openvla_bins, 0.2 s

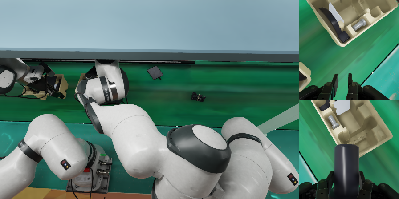R -210 -39 889, -18 31 93, 62 -70 35, 51. L -493 -23 911, 37 44 82, 68 47 -56, 23. Camera 931, -3 -46 -89

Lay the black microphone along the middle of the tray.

111 114 134 128 122 114 32 128 128 128 128 128 128 67
